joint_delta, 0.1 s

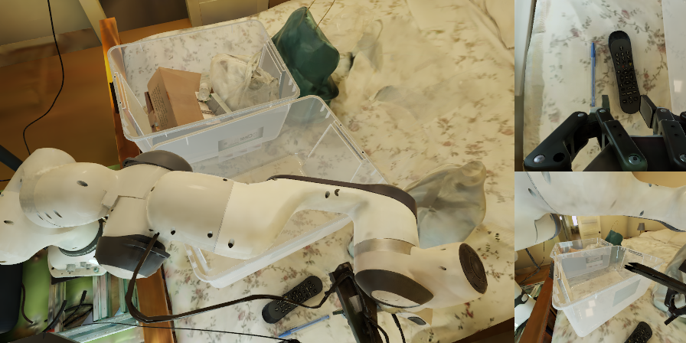R joints -27 54 0 -47 -8 80 -31, 588 -349 144, -38 3 -92, -7 100 7, 40. Camera 401 -362 908, 12 45 -89, 97 -26 0

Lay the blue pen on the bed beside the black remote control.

done
